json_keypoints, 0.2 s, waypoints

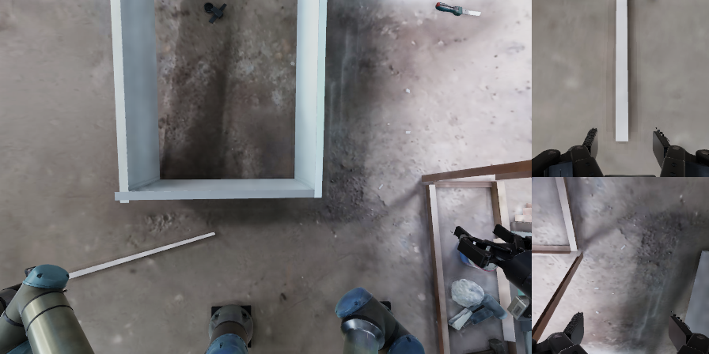R 374 -310 415, 47 0 -88, -1 100 -1, 87. L 183 787 67, 2 -7 -100, -96 -27 0, 60. Camera 444 188 993, 8 -6 -100, 0 -100 6
{"right": {"points": [317.4, -310.0, 521.4, 374.5, -363.7, 415.9, 373.1, -256.7, 415.0]}, "left": {"points": [180.5, 795.4, 186.9, 144.1, 776.5, 67.3, 221.0, 797.8, 67.2]}}

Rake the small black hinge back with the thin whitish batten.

{"left": {"points": [182.7, 793.3, 155.4, 147.0, 772.8, 35.8, 223.7, 794.0, 35.8]}}
